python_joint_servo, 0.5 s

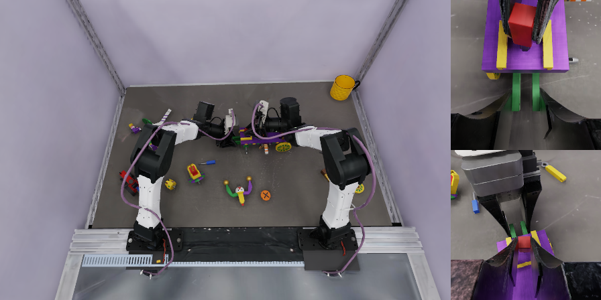R joints 18 110 62 21 -56 -23, 404 -38 108, 21 94 -26, 98 -22 -1, 15. L joints -23 122 77 -6 52 45, 402 9 32, 4 -87 -49, -100 -5 0, 31. Camera -162 12 954, 49 4 -87, 0 -100 -4
right.servo_j([0.316, 1.926, 1.083, 0.374, -0.977, -0.409])
right.gripper.move(0.015)
left.servo_j([-0.404, 2.137, 1.350, -0.103, 0.903, 0.784])
left.gripper.move(0.031)

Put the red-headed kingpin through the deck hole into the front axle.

right.servo_j([0.308, 1.958, 1.059, 0.446, -0.986, -0.411])
right.gripper.move(0.000)
left.gripper.move(0.000)
